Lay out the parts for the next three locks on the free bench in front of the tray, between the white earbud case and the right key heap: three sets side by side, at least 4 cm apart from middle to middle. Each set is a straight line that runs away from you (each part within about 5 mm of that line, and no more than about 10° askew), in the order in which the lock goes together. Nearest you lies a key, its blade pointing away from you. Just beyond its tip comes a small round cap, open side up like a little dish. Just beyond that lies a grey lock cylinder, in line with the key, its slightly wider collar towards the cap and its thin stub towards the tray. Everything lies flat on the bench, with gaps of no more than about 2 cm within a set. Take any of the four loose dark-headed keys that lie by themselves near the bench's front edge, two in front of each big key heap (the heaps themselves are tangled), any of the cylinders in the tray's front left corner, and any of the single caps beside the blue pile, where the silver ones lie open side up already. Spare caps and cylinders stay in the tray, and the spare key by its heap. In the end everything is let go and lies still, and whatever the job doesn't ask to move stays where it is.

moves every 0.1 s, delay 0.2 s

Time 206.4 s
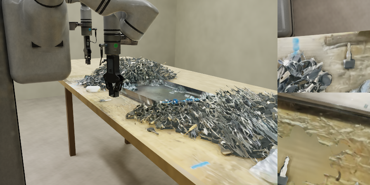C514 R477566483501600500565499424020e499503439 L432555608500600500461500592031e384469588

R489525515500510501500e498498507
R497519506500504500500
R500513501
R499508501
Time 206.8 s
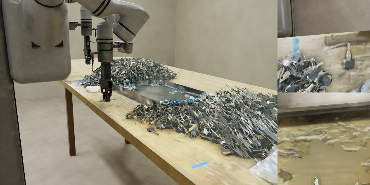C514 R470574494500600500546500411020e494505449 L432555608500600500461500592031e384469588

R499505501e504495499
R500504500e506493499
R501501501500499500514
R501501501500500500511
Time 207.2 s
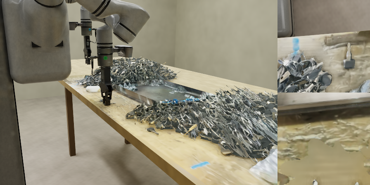C514 R470578494500600500545500411020e494505449 L432555608500600500461500592031e384469588

R500500500500500500508
hold
hold
hold
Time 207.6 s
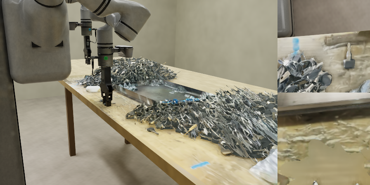C514 R470578494500600500545500411031e495503449 L432555608500600500461500592031e383470588

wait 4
R500491500 L490507498
R501482500 L481514496
R511472498501496499495 L469526494
R521467494501493499495 L464532494
R540472488500491499500 L468537493
R552480484500488499500 L478537495
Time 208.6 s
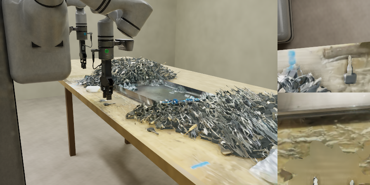C514 R472570493500600500549500413028e497500448 L424562606500600500461500592031e377472587

R560486481499489499500 L490530496
R559489481500489500500 L496522498
R553491483500491500500 L501513500
R546492485500494500500 L500508500
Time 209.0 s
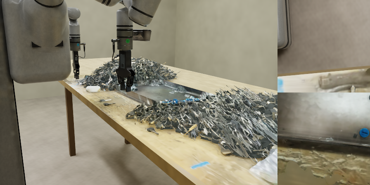C514 R492562487500600500565500424027e505492439 L416575604500600500460500592031e371477584

R533494490500496500500 L501505500
R525496492500498500500 L500504500
R512498497 L500502500500499500483
R505499499 L500501501500499500483
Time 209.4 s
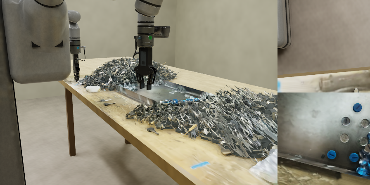C514 R508559482500600500573500432027e508487431 L416578604500600500460500592031e371479584

L500500501500500500489
L500500501500500500494
L500500500500500500494
L500500500500500500494
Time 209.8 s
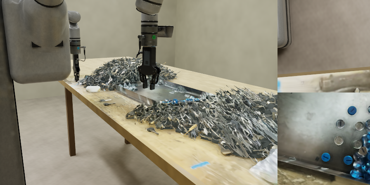C514 R510559481500600500573500432027e509486430 L416578604500600500460500592020e371479584

L500493500500500500504
L500486500
L500474502
L499467502
L498478502e496491500
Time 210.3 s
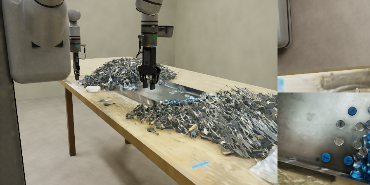C514 R510559481500600500573500432027e509486430 L417574604500600500460500592020e371478584

L498492502e497500499
L498500499
hold
hold
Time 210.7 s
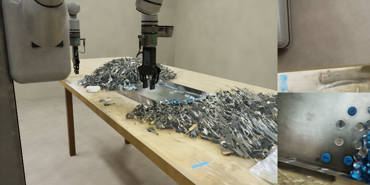C514 R510559481500600500573500432027e509486430 L416567604500600500460500592020e370474584

hold
L504497491500494500500
L508494482500487500500
L515494469500477500500
L520495461500468500500
L523498455500464499500
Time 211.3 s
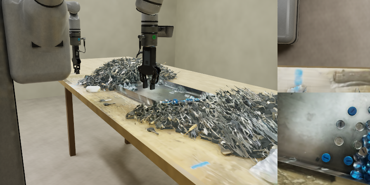C514 R510559481500600500573500432027e509486430 L419566599500600500445500584020e370475584

L523500455500460500500
L523501456500459500500
L523500458500460499500e526526501
L521500459499460499500e528528499
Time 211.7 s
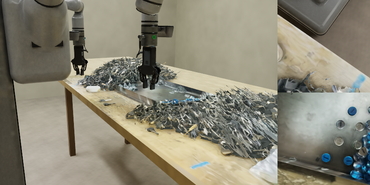C514 R510559481500600500573500432027e509486430 L427565581500600500408500538020e376479585

L521500459499459499500
L521500460500459500500
L521500460500460500500
L521500459499460499500
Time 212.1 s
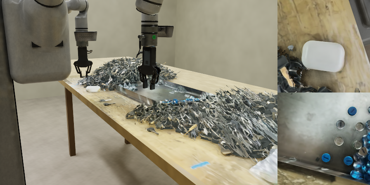C514 R510559481500600500573500432027e509486430 L435565565500600500403500474020e388488585

L521500459499460499500
L521500459500460500500
L521500457500460500500
L522500455499460499500
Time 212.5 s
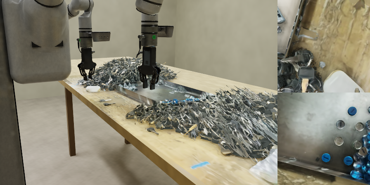C514 R510559481500600500573500432027e509486430 L443565550500600500439500421020e403498580

L522500454499459499500e545509473
L523503451499460500500e546505469
L525505449500461500500
L519515458500468500500
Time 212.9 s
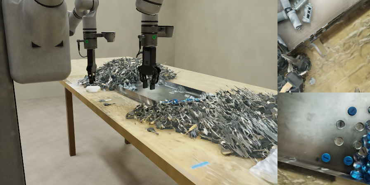C514 R510559481500600500573500432027e509486430 L452566533500600500499500400020e421505570

L513525467499476500500e512510477
L506524484499485500500e502503494
L504519495500495499500
L501512501
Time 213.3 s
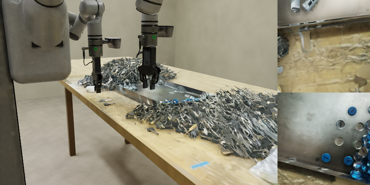C514 R510559481500600500573500432027e509486430 L458573518500600500542500409020e430509558

L500508500
L500504499
L499503500e502494505
L499502500500500501514e503494505
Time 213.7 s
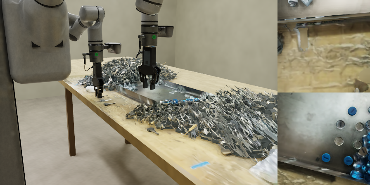C514 R510559481500600500573500432027e509486430 L459577517501600500545500411020e429509558

L501500503500500500511
L501500502500500500508
hold
hold
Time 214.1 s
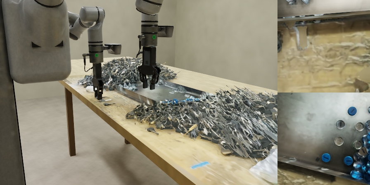C514 R510559481500600500573500432027e509486430 L459578517500600500545500411031e430508559

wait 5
R506501509500503500500 L500491500
R511503517500505500500 L500482500
R517506529500510499500 L504472507500500499494
R521509535500514499500 L506467513500500500494
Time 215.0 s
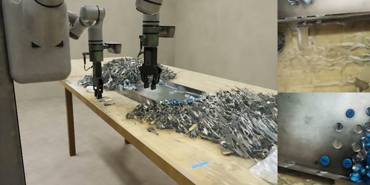C514 R512559483499600500571500429027e508485433 L459576517500600500545500411031e431507560

R522516539500516499500 L513469528
R521523538500517500500 L518472539e500465528
R512528526500512500500 L518479542e496466528
R504529514500507500500 L518483538
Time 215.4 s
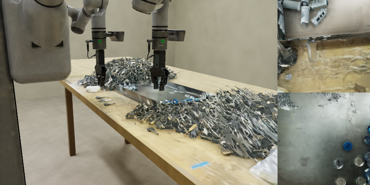C514 R522564496500600500554500416027e506484445 L462564524499600499544499410026e433500564

R499524505500503500500 L513489528
R499518502 L510491522
R498512500 L505495510
R499509499 L502498503
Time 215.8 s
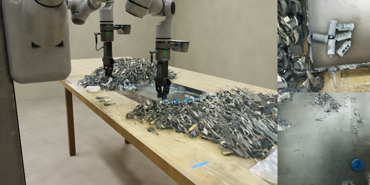C514 R524574501500600501545500411027e501487454 L468558538500600500545500411026e431491572

R500506500499500500494 Le500493504
R500505500499500500494 Le500492504
R499502501500499500485
R499501500500499500488
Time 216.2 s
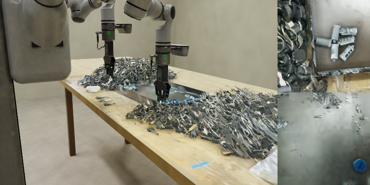C514 R524577501500600500545500411023e500488455 L469557539500600500545500411026e431489573

R499501500500500500493
R500500500500500500494
R500500500500500500494
hold
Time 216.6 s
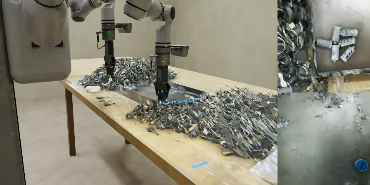C514 R524578501500600500545500411017e500488455 L469557540500600500545500411026e431488573

R500493500
R500486500
R500475500
R500468501
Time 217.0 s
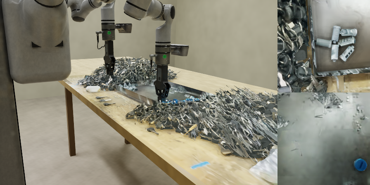C514 R524576501500600500545500411017e501487455 L469557540500600500545500411026e431488573

R501478501
R501492501
hold
hold
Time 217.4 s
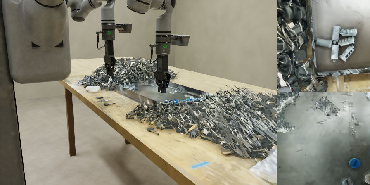C514 R524568501500600500545500411017e503484453 L469557540500600500545500411026e431488573

hold
R490496500 L507502499500486500494
R482493499 L513504497500472500494
R469494498 L515504495500466500500
R459497497 L514503494500464500500
R448500496 L513504494500463500500
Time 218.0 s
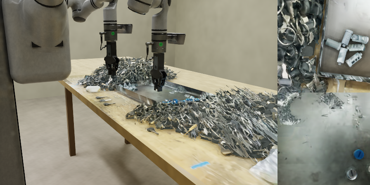C514 R518566502500600500544500410017e503485452 L472558539500600500568500427020e433489571

R441501496 L513504494500464500500
R441506497 L514504494500466500500
R444511498 L515504494500468500500
R460520498e485525505 L509503495499482500500
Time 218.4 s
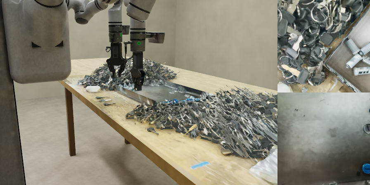C514 R497565501500600500544500410017e502491449 L478559538500600500596500473020e437491567

R474527499e486524502 L503501497499496500500
R488525498
R494518501
R499511501
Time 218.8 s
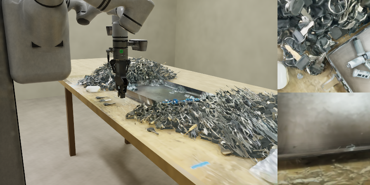C514 R483573500500600500545500411017e497498451 L481560537500600500600500495020e439492564

R500507500 Le500495503
R500505501 Le500494503
R500504501
R499502500500500500514
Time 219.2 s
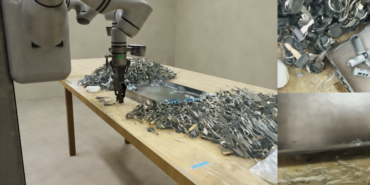C514 R483577500500600500545500411017e496501450 L481560536500600500600500495020e439491564

R500501500500500500510e502496500
R500500500500500500507e503496500
hold
hold
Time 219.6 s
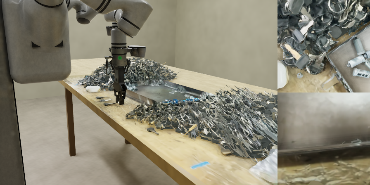C514 R482578500500600500545500411026e496500450 L481560537500600500600500495020e439490565

hold
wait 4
R501491500 L502502510500498500506
R501482500 L505503519500495500506
R510472499500496499500 L509504532501489500500
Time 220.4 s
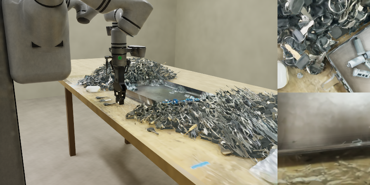C514 R482578500500600500545500411026e497499450 L481560537500600500600500495021e439490565

R518467497500492499500 L513505539500485500500
R537472494500489499500 L513513544500482500500
R549480491500487500500 L513520544500480500500
R551488491500491500500 L508526528500486500500
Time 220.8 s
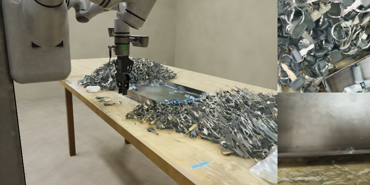C514 R487567499500600500553500415026e500494450 L485562550500600500599500512025e437489567

R545492493500493500500 L504528513500492499500
R533495494500495500500 L500525500
R525496496501497499500 L498519499
R512498499 L499512498
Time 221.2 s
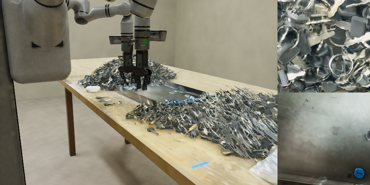C514 R506563496500600499565500424026e505487445 L488572560501600500596499529025e436491568

R504499499 L499509499
L500506499
L499505498
L499503499500500501481
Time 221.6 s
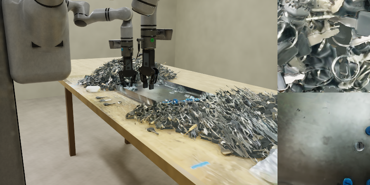C514 R510562495501600500567500425026e506486444 L488576560501600500595499530025e435493567

L499502499500500501481
L500501498500501500489
L500501498
L499501499
